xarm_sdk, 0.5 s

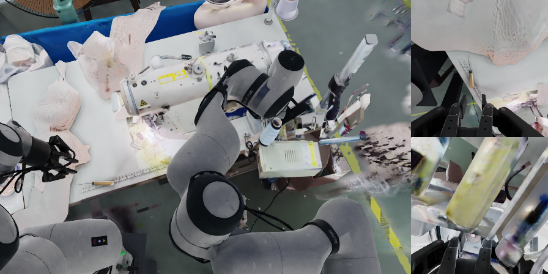R 479 -197 50, 2 1 -100, -57 82 0, 32. L 252 399 130, 1 -46 -89, 100 2 0, 31. Camera -45 12 1139, 37 -1 -93, 3 -100 2
right.set_servo_cartesian([478.6, -197.0, 50.4, -179.8, 1.5, -145.2])
right.set_gripper_position(306)
left.set_servo_cartesian([251.6, 399.1, 130.4, 179.9, 27.1, 91.2])
left.set_gripper_position(291)

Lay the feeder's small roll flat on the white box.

right.set_servo_cartesian([479.3, -195.9, 52.3, -179.8, 1.6, -145.1])
right.set_gripper_position(437)
left.set_servo_cartesian([251.5, 399.1, 130.3, 179.9, 27.1, 91.2])
left.set_gripper_position(290)
